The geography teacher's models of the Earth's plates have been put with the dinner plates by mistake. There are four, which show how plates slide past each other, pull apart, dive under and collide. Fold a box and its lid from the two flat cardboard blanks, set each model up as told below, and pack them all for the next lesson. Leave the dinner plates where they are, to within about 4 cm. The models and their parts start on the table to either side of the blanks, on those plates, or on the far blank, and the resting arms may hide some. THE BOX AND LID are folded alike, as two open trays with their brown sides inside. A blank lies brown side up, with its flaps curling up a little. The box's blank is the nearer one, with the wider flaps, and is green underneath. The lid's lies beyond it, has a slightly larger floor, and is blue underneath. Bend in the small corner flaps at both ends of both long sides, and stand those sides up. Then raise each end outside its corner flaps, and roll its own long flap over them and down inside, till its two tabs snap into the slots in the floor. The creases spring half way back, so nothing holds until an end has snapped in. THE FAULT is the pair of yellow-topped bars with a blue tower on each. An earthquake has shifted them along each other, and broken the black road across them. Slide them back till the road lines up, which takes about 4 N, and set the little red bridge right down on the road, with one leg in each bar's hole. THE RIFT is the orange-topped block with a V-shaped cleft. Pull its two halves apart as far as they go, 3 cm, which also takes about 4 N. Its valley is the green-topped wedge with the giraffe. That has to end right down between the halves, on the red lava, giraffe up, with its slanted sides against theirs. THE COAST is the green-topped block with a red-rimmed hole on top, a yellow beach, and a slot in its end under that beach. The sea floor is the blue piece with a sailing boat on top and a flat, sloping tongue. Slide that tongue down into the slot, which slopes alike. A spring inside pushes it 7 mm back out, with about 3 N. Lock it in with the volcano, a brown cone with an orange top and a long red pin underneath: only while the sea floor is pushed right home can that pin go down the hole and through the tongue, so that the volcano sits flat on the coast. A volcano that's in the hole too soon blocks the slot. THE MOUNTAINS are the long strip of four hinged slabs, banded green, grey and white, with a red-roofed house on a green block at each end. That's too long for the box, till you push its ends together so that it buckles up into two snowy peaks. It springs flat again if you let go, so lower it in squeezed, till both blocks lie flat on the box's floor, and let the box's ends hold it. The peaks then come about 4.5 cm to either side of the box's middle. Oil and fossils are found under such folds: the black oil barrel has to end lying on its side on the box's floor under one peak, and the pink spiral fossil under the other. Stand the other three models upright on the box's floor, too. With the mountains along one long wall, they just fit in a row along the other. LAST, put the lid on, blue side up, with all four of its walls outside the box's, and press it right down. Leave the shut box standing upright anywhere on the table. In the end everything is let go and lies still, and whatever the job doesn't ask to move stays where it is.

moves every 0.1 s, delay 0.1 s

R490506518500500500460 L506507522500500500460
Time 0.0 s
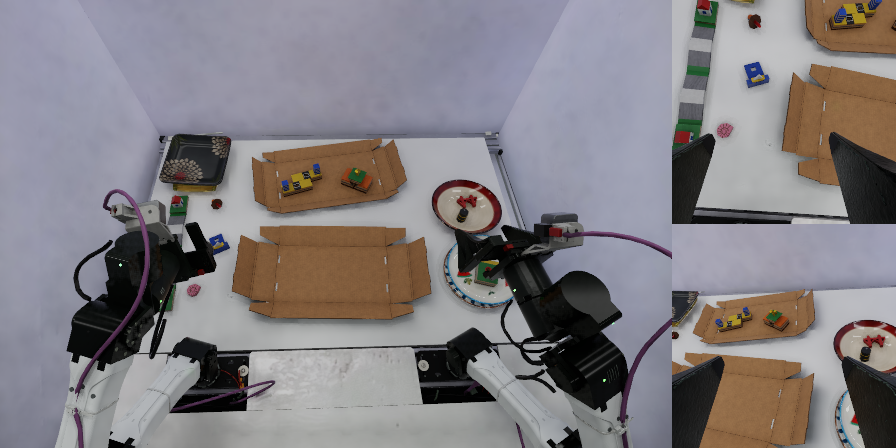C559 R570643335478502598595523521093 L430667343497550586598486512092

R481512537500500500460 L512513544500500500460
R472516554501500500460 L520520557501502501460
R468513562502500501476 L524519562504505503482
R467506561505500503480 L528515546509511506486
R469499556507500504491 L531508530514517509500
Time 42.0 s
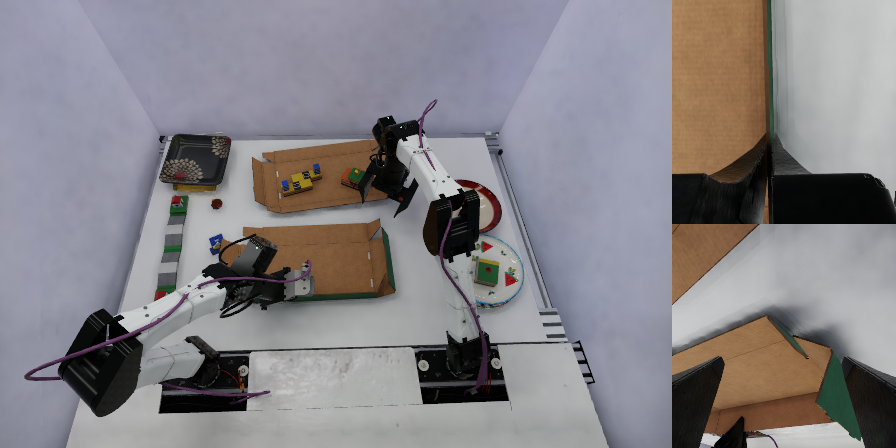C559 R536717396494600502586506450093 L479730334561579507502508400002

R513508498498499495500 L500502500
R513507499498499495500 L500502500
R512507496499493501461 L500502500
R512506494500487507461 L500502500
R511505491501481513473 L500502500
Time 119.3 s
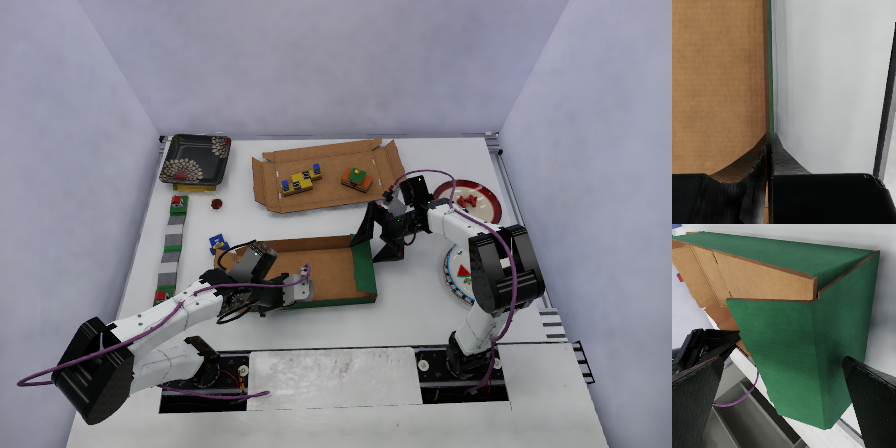C559 R524720362425566505565575484093 L478730329560580506505503400002

R498499502505485506500 L501504493500505501498
R499500503505489504500 L501504493500505501498
R499500504504493503500 L501504493499505501498
R499500506503495502500 L501504493499505501498
R499500506502497502500 L501504493500505501498
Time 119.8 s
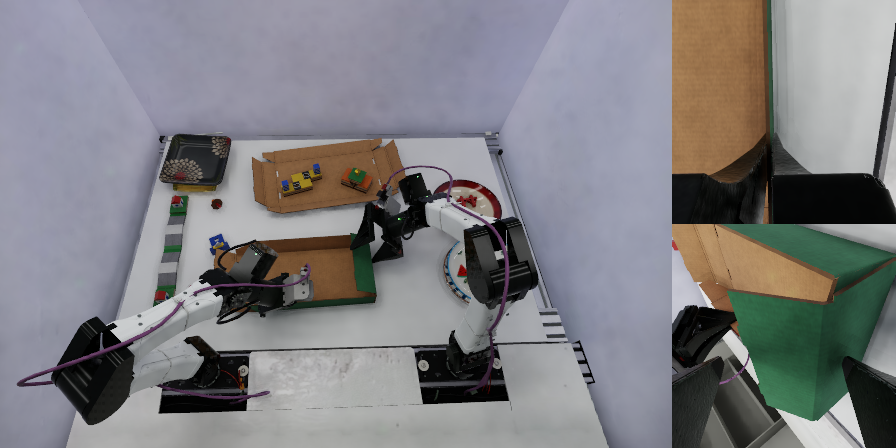C559 R524720361422562497562578494093 L478730329560580506505503400002

R499500506502497501500 L501504493500505501498
R499500507502497501500 L501504493499505501498
R499500507502497501500 L501504493499505501498
R499500507502498501500 L501504493499505501498
R499500507502498501500 L501504493500505501498
R499500507502498501500 L501504493500505501498
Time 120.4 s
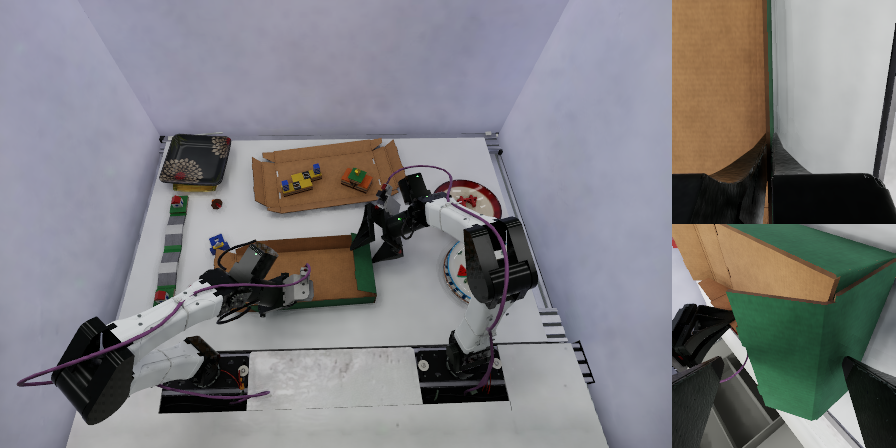C559 R524720361422562497562578495093 L478730329560580506505503400002

R499500507502498501500 L501504493499505501498
R499500507502498501500 L501504493500505501498
R499501507502498501500 L501504493500505501498
R499500507502498501500 L501504493500505501498
R500500505 L501504492499506501498
R500500504 L501504492499506501498
R500501504 L501504492499506501498
R500501504 L501504492499506501498
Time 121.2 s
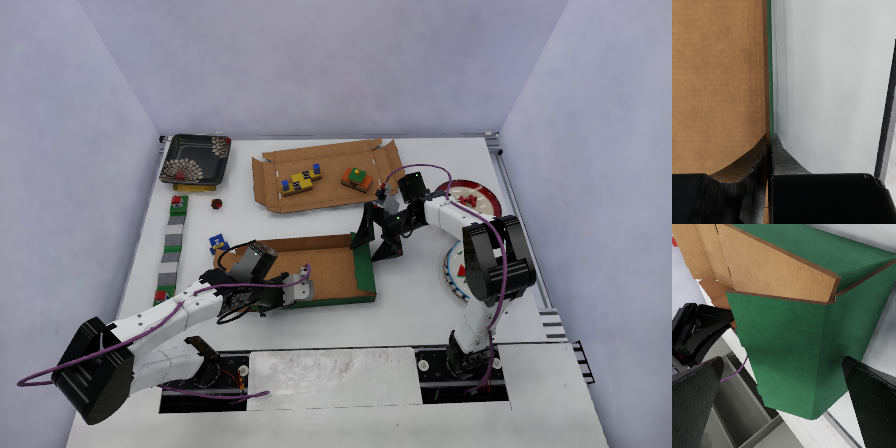C559 R523719362421562496562578496093 L478730330560580506505504400002

R500501504 L501504492499506501498
R500501504 L501504492499506501498
R500500504 L501504492499506501498
R500500504 L501504492499506501498
R500501504 L501504492499506501498
R500501504 L501504492499506501498
R500500504 L501504492499506501498
R504505504502498503460 L501504493499506501498
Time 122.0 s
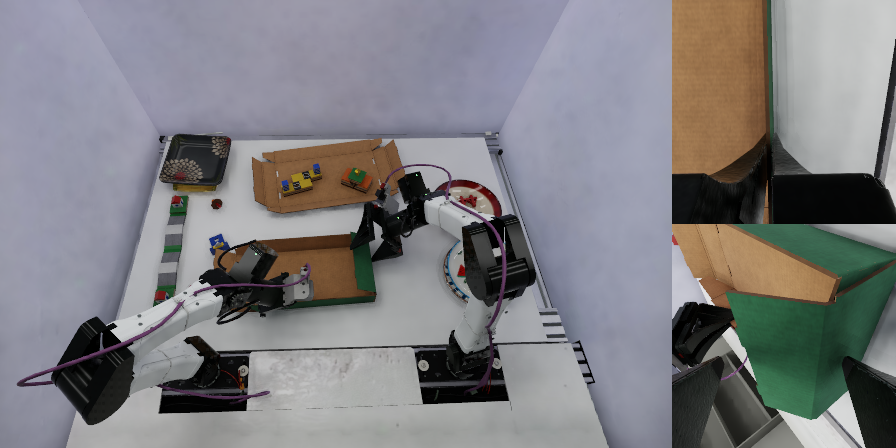C559 R523719362421561495562579496093 L478730330560580506505504400002

R508510504502496505460 L501504493498506501498
R509512503501495508464 L501504492497506501498
R505508499500494510491 L501503491497506501498
R505506499501495508495 L501503491497506500498
R502505499502496501500 L501503491497506500498
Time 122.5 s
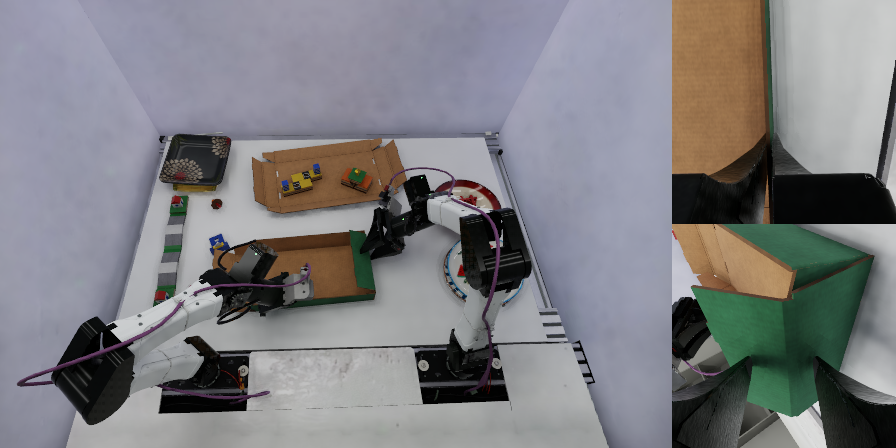C559 R527724363417555492555583497047 L478730330560580507506504400003

R500505499503497493500 L501503491497506501498
R499506499503498487500 L501503491497506501498
R499507499503499483500 L501503491497506501498
R499508499503500481500 L501503491497506501498
R499509499503500479500 L501503491497506501498
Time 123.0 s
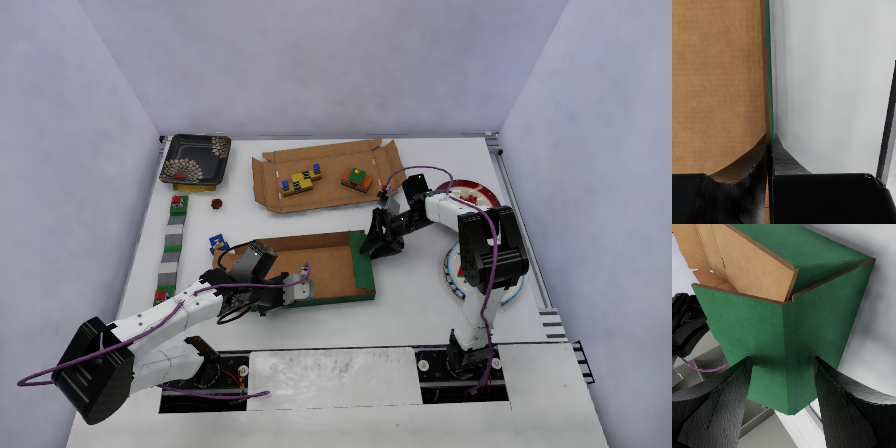C559 R526724363421560491560580499047 L478730330560580507506504400003

R499509499504500478500 L501503491497506501498
R499510499504500478500 L501503491497506501498
R500511499504501478500 L501503491497506501498
R500512499504501478500 L501503491497506501498
R501511499504501483500 L501504491497506501498
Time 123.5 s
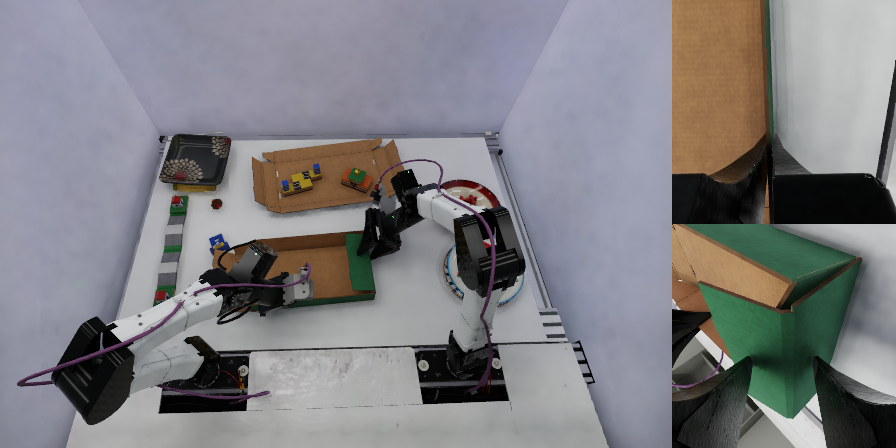C559 R525725363432573491573568501047 L478730330560580507506504400003

R502509499503501487500 L501503491497506501498
R502507499503501491500 L501503491497506501498
R502507499503501492500 L501503491497506501498
R502507499503501492500 L501503491497506501498
R502507499503501492500 L501504491497506501498
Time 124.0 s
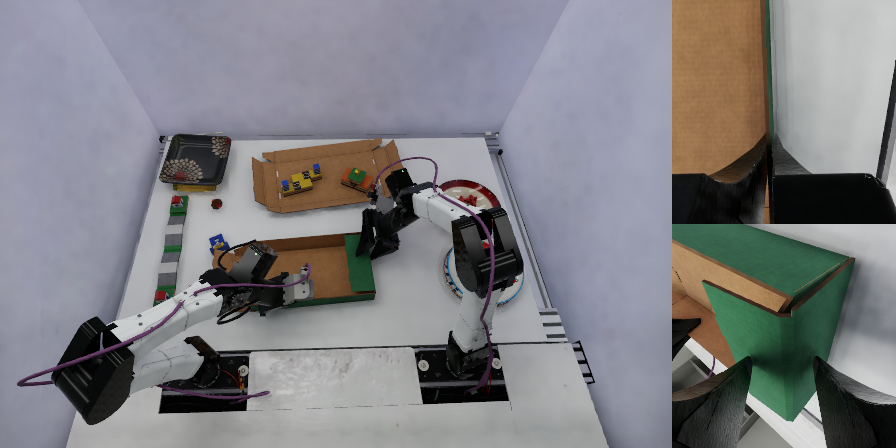C559 R525726363437577492577563501047 L478730330560580507506504400003

R502507499503500492500 L501503491497506501498
R502506499503500493500 L501503491497506501498
R502506499503500493500 L501500496499503500532
R502506499503500493500 L500498500500500500532
R502506499503500493500 L500498500500500500527
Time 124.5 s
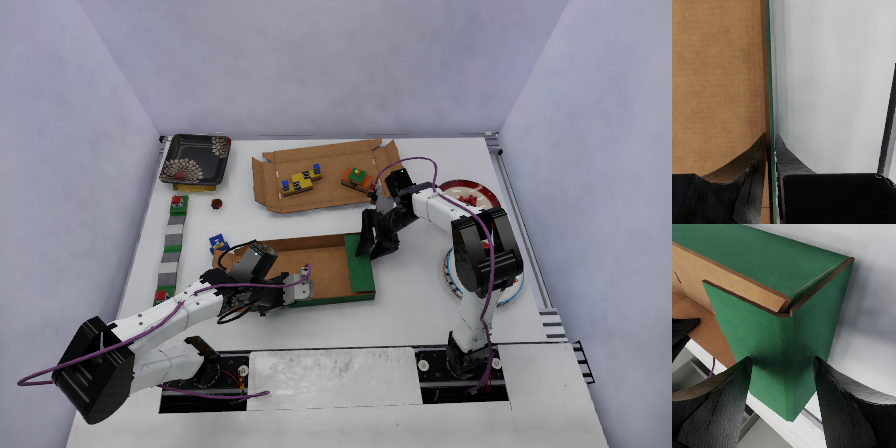C559 R524726363437578491578563501047 L478731330559580507506505400032

R505506500503501493500 L501496499
R505506501503501493500 L503483497
R505506501502501493500 L504469496499502498500
R505506501502501493500 L504457497499502498500
R506506501503501493500 L504448499499502497500
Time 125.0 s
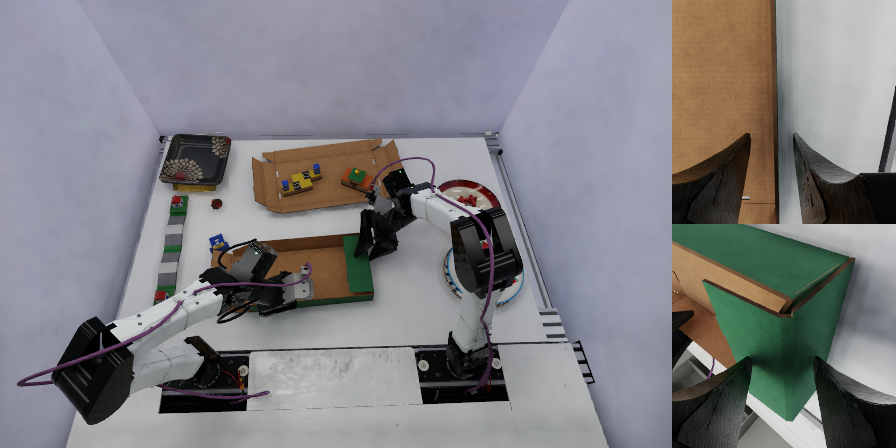C559 R524726363438578491578563502047 L477727331558581509507506400034

R506506501503501493500 L499458510496502498500
R506506501503501493500 L493471519493502499500
R506506501503501494500 L493485514492503500500
R506506501502501494500 L495491515491505499500
R506506501503501494500 L498490516492507497500
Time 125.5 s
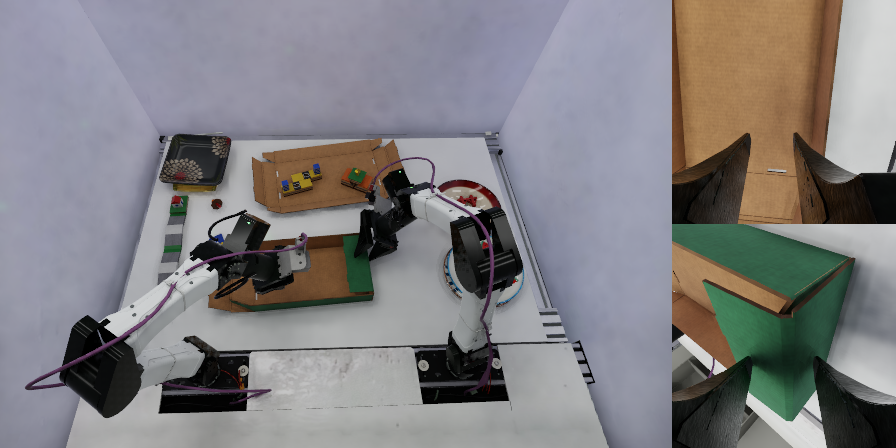C559 R524726363438578491578563502047 L474718342556582512513505401034

R506506501503501493500 L501487518493508495500
R506506501503501493500 L499487526493506494500
R506506501503501493500 L500487525493507494500
R506506501502501494500 L503487521493507494500
R506506501502501494500 L502488524493507494500
